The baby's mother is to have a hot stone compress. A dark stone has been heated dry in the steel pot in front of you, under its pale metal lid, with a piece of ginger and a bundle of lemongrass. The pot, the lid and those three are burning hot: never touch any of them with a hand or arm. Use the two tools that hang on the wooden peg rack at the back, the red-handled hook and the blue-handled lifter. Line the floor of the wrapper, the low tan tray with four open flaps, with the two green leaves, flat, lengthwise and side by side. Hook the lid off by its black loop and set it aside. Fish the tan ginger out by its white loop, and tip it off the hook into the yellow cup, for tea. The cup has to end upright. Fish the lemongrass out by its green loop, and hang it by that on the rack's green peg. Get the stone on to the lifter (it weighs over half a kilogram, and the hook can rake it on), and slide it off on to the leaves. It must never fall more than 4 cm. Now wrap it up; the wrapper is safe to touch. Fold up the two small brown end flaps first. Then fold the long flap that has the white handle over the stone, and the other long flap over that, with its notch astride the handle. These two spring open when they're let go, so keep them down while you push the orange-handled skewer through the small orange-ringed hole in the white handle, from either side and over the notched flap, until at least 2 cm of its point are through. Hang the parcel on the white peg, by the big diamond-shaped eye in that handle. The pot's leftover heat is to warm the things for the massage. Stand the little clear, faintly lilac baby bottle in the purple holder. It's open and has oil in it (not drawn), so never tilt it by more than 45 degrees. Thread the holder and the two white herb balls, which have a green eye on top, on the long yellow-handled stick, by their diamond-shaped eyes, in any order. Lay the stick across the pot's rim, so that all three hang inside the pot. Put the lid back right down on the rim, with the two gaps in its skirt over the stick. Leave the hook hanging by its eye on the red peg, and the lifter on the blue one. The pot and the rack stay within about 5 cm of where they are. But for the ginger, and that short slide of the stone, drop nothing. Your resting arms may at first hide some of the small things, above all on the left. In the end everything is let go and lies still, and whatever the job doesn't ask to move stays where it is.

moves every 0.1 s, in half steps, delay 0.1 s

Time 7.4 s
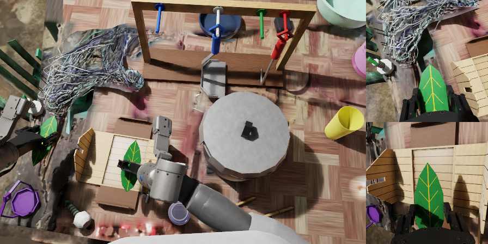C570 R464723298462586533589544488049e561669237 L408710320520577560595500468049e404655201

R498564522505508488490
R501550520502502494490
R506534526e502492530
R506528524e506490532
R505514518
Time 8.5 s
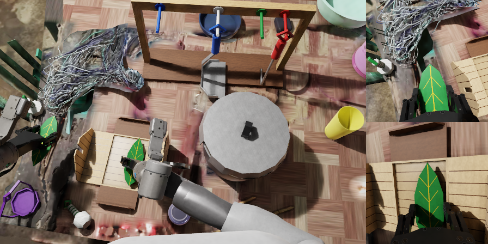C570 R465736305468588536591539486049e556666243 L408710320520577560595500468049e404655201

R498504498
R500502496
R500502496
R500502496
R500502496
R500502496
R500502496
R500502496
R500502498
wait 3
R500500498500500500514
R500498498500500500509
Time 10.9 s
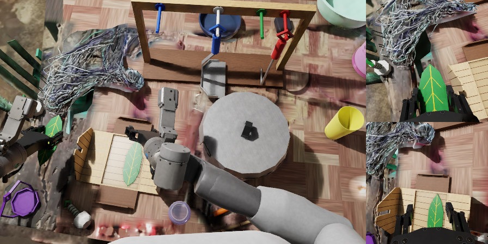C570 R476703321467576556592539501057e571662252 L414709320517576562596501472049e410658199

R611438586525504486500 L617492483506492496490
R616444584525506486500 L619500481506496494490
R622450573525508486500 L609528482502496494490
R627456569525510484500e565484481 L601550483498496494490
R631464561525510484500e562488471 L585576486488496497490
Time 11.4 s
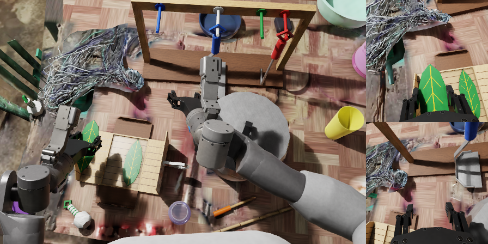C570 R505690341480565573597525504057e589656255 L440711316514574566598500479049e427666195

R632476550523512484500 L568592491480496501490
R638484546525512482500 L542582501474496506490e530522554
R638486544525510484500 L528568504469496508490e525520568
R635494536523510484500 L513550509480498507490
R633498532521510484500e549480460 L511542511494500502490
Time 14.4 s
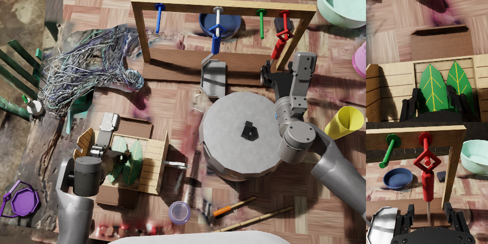C570 R564686360505534594600500494050e614646240 L452739314507588548599501484054e439672205

L502500500
L502500500
L500500500
hold
R501504520 L498478494
R503510540 L497454488
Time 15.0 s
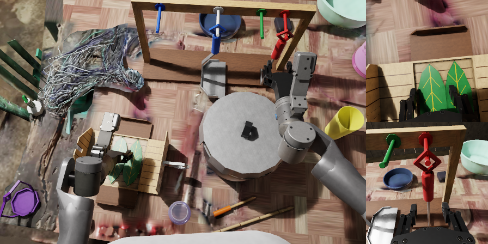C570 R565687361505534594600500494045e614646241 L453738314507588548599501484058e439672204

R504512550 L500426494514500497500
R504512550 L504410502528500494500
R503510540 L511404507540500493500
R500510532 L515402513548502492500
R499508516 L513416511544502493500
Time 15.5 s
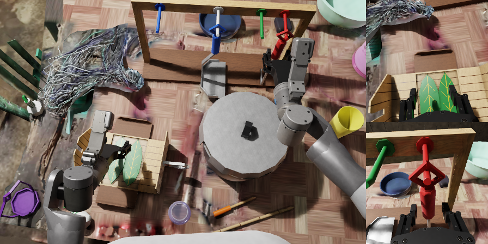C570 R566689372506534594600500494045e609648246 L455716316511573567599500483058e438669195

R498504504 L509430507536500493500
L504454504524500494500
L502470502516500497500
L500486500508500499500
L500498496
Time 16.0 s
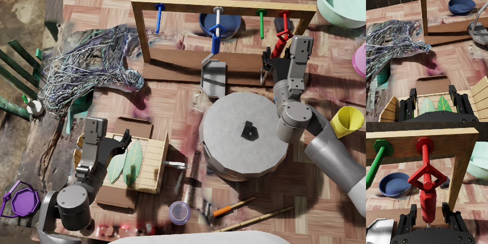C570 R566690373506534594600500494045e608648247 L457702319515553583598500482058e438666185

L500502496
hold
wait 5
Re487520485
Re472540468
R502504498e461548461
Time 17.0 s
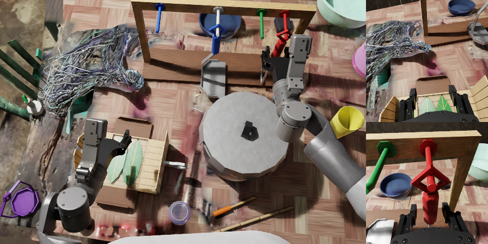C570 R565689373505533594600499495045e605652245 L457702318515553584598500482058e438665184

R504506496e457546461
R504506496e453544463
R506504496e447540466
R504504498e444538468
R506504498e442534470
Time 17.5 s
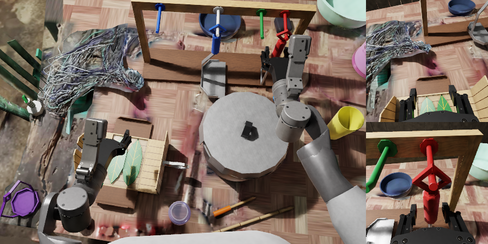C570 R565689373505534594600499495045e594661237 L457702318515553584598500482058e438665184

R504504498e438530474
R506504498e436526477
R506502498e432522479
R506504496e437518483
R504502498
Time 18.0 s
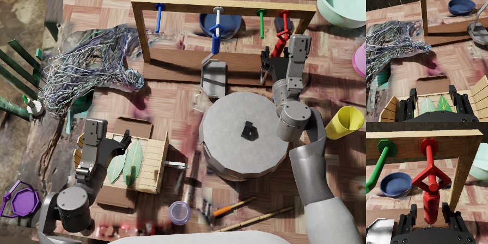C570 R565690373505534594600499495045e579668232 L457702318515553584598500482058e438665184

R504502498
R506500500
R504500500
hold
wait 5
R500500498500498500460
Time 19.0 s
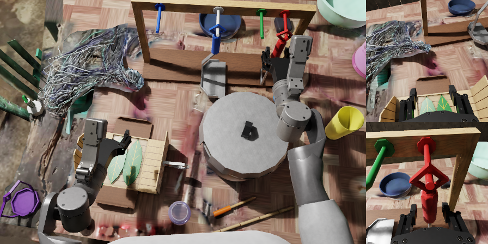C570 R565690373505534594600500494045e575669231 L457702318515553584598500482058e438665184

R500500498500498500460
R502500500500500500468
R502500500500500500479
R502500500500500500479
R502500500500500500479
R502492500
R502484498
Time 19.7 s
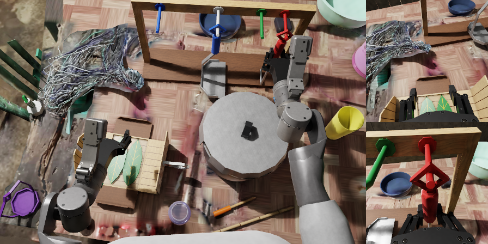C570 R565690373505534594600500495022e576669230 L457702318515553584598500482058e438665184

R498482478
R499484458
R500488444500494500490
R502482440500486498490
R513450435498468496490
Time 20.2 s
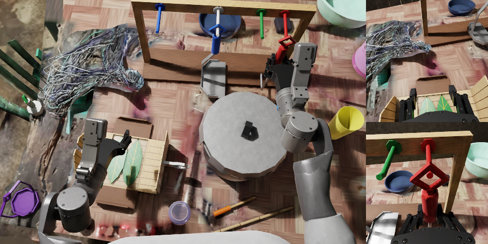C570 R564686364501534594600500499022e580668223 L457702318515553584598500482058e438665184

R523418432498454494490
R542386441499454490490
R540378447497454492490
R532374445498452496490e622414497
R525380436494450498490e608406500
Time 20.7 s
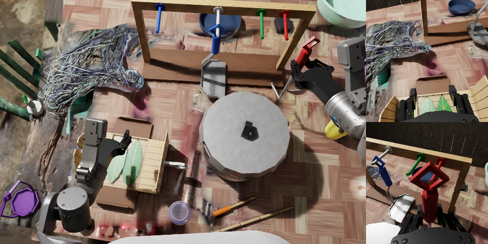C570 R569659346459538583590500544022e608655214 L457702318515553584598500482058e438665184

R508406419490450503490
R495426410489450511490
R481472407485452517490
R476500414486456521490
R478532439485462519490
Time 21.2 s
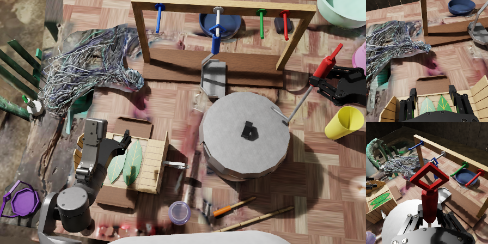C570 R565644323422537550558516580022e624639213 L457702318515553584598500482058e438665184

R488548469487470517490
R493546490493484509490
R498538502
R498520502e506490500
R498508500e506488500
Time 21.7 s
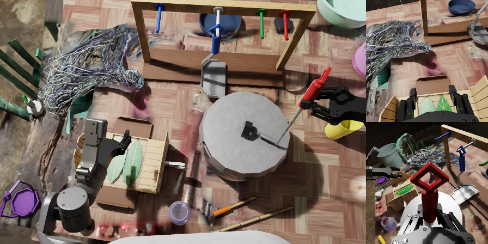C570 R563653319413533537545524586022e625636215 L457702318515553584598500482058e438665184

hold
hold
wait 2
R489500509
R475500516500502502490
R463498521
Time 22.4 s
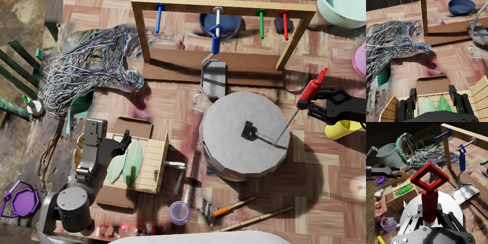C570 R561654320413533538546524585022e626636216 L457702318515553584598500482058e438665184

R453496521
R453494521
R457492521
R475484514
R488476505
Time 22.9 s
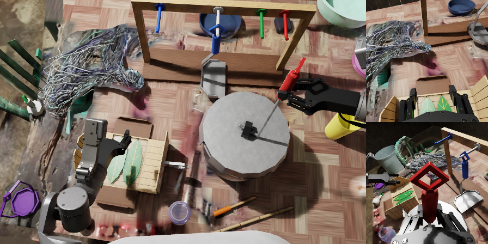C570 R552653325413533538546525585022e624639221 L457702318515553584598500482058e438665184

R496474502
R500472502
R502456502
R502438500
R529446482508506497490
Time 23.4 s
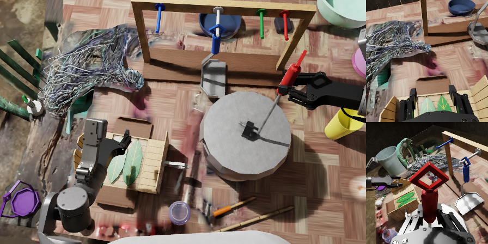C570 R551647325413533537546526585022e624638221 L457702318515553584598500482058e438665184

R557462464510514495490
R584488446508520493490
R595496435509524491490
R601502430509526491490
R601500428509524491490
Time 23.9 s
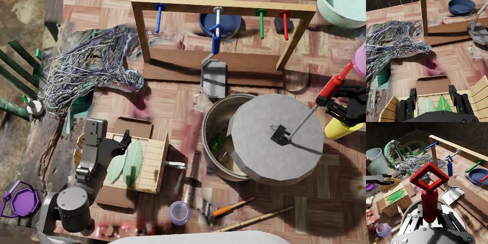C570 R569641314422535553560515579022e622637202 L457702318515553584598500482058e438665184

R603498430509526491490
R603496430509526491490
R603498430509526491490e449478407
R603498432509526491490e452468413
R605504430507526491490
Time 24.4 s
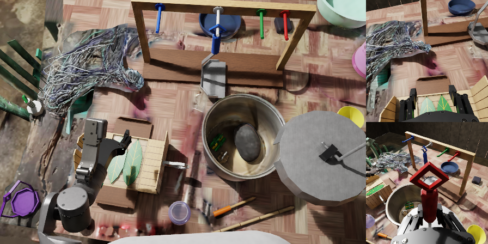C570 R595640296439534571576503564022e609637177 L457702318515553584598500482058e438665184

R605504430507526491490
R582532448506522494490e460476453
R562558465504516498490e477472464
R531584482500506502490
R514594495498502504490
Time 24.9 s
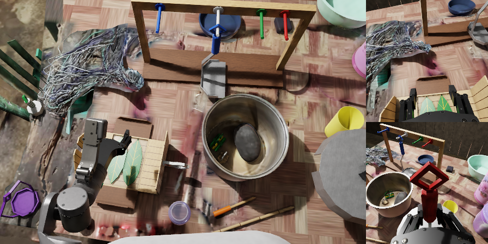C570 R615649284454534582586495551022e600632165 L457702318515553584598500482058e438665184

R504596502e508502505
R504594504498502504490e515498509
R502590502496500504490
R502582504
R502560506500500504490
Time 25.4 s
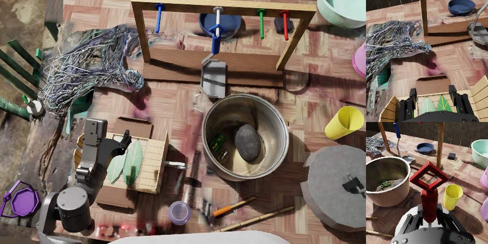C570 R617674283453534582587499550022e601633167 L457702318515553584598500482058e438665184

R502544506e515500513
R500534506e519494509
R500532502
R500528500
R500524504
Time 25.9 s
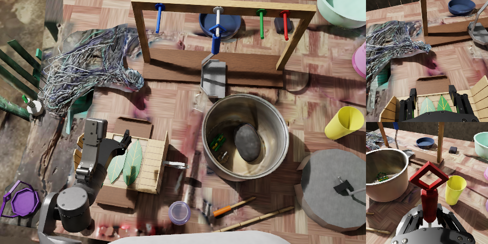C570 R617685284453534582587500550022e603635170 L457702318515553584598500482058e438665184

R500516502
R500506502e506494502
Re506492500
hold
hold
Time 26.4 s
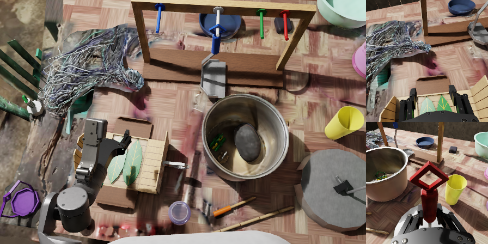C570 R617687284453533582587500550022e604635171 L457702318515553584598500482058e438665184

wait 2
R507500483
R516500467
R526502450
R534502441
R526486440504508500490e494460470
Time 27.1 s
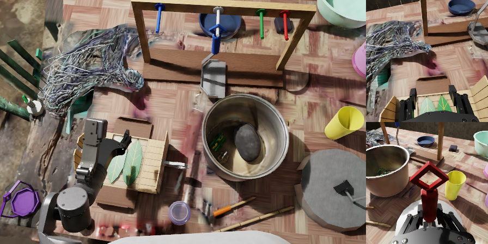C570 R621687277452533581586500551022e603633168 L457702318515553584598500482058e438665184

R514470443508512501490e481452457
R455448463512504505490
R407424495521500507490
R383414519527494506490
R381418525527492506490
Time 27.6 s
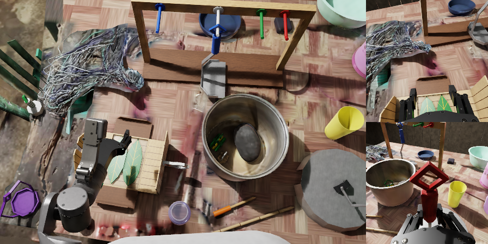C570 R609672270454518587588496547022e594627159 L457702318515553584598500482058e438665184

R378424533525488506490e465496483
R376428537525486506490e475504492
R375440547520484505490
R376446557518484505490
R377468571510484503490
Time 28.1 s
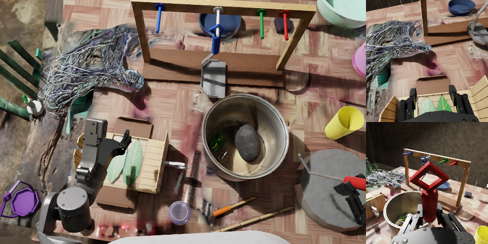C570 R581658280445501584583490555022e588629158 L457702318515553584598500482058e438665184

R380490581502482502490
R388520584490480497490
R396544584481478491490
R411566571469474486490
R428582559461470485490
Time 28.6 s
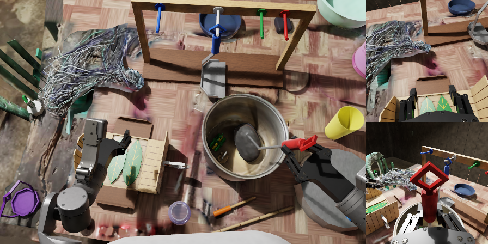C570 R553664300432512573573495568022e597642172 L457702318515553584598500482058e438665184

R458578535465472489490
R481568515471476492490
R494568500486488497490
R500566494
R499558488
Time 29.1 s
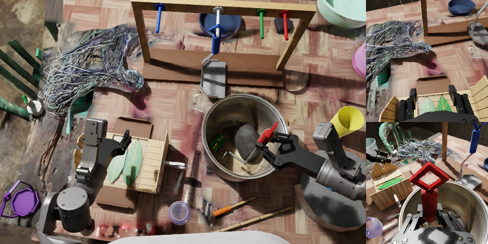C570 R546686305422533554559508580022e609648191 L457702318515553584598500482058e438665184

R499542492
R498520498
R498506500
hold
hold
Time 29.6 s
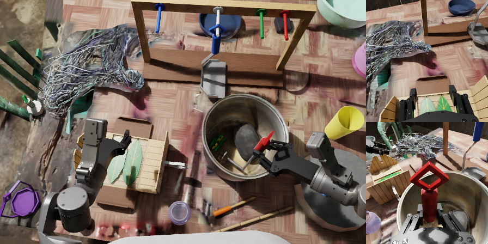C570 R546691304422533554559508580022e607650191 L457702318515553584598500482058e438665184

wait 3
R494500502
R490500505498498498490
R483500511
R475498518
R471496520
R472496522
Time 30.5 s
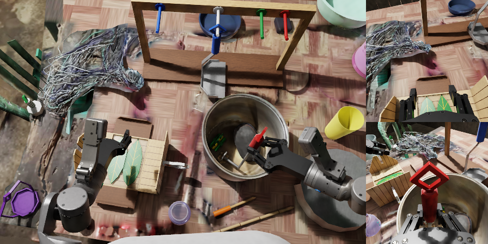C570 R542692306422534553558509581022e607651194 L457702318515553584598500482058e438665184

R483484515
R492474507
R498468502
R502468500
R504458500
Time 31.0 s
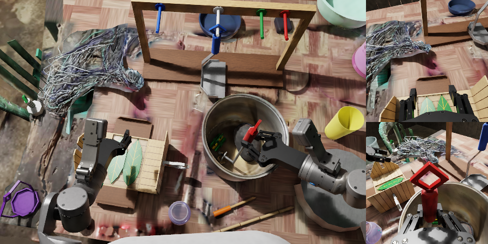C570 R539686308422534553558509581022e607652196 L457702318515553584598500482058e438665184

R506446500
R518432505500502502490
R529424508498502504490
R551416516495502508490
R570412525493504511490
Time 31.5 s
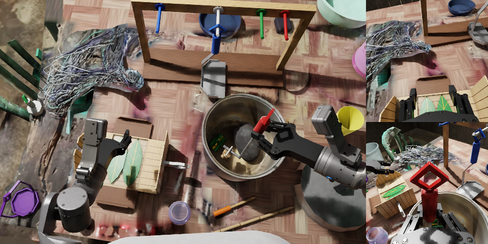C570 R543671309421532553559513580022e610650196 L457702318515553584598500482058e438665184

R587416538493506509490
R591424539493506509490
R597430543492508507490
R600434545492510507490
R606446544492514503490
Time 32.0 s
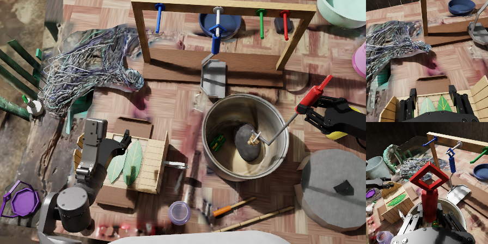C570 R564651317421529554560526575022e617645203 L457702318515553584598500482058e438665184

R610456544492516501490
R612472544492516495490
R615486542493516488490
R617506538495516482490
R617522536494518476490
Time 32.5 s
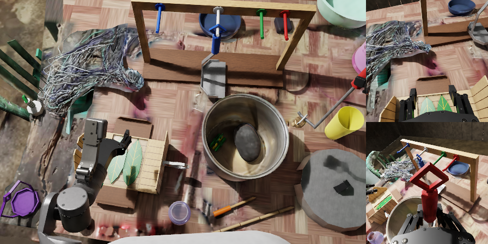C570 R592645328430536561571528565022e625637210 L457702318515553584598500482058e438665184

R609530530494516474490
R602534527496514474490
R584532522496512478490
R570526519497510482490
R549516514497506488490
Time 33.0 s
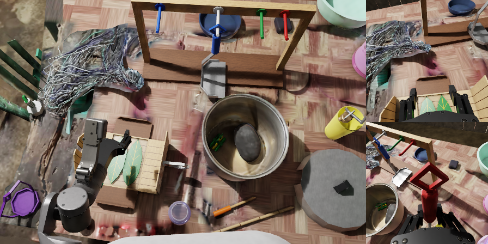C570 R619653335448553568583513554022e630628214 L457702318515553584598500482058e438665184

R535512511497504492490
R517506507
R506500504
hold
hold
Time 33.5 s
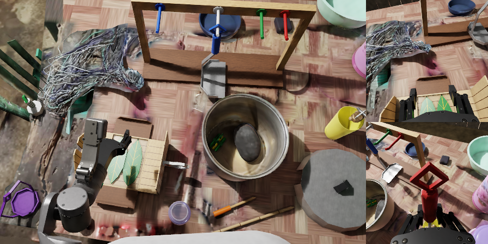C570 R623655337451555568585510552022e631625216 L457702318515553584598500482058e438665184

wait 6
R486510505495494490490
R473520510491486483490
R459524515488480477490
R455526517486478473490
R451528516486478471490
R451526514488478471490
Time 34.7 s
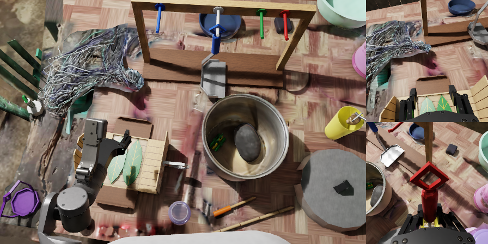C570 R615661339455570555578501563022e634617224 L457702318515553584598500482058e438665184

R443526512488476473490
R441526512490476475490
R437528513490476475490
R439530511488476475490
R439536511488478475490
